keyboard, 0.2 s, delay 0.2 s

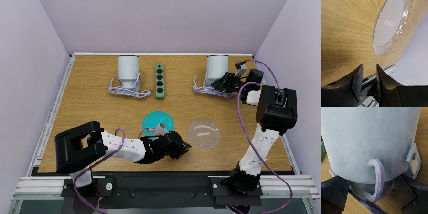R 305 788 638, -60 29 75, 76 50 41, 70. L 123 810 297, 58 65 49, 49 -76 43, 22. Camera 854, 1 85 53, 100 -1 0

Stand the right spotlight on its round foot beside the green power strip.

R> a24 r16 w6 i2 e1 x41 L> x1
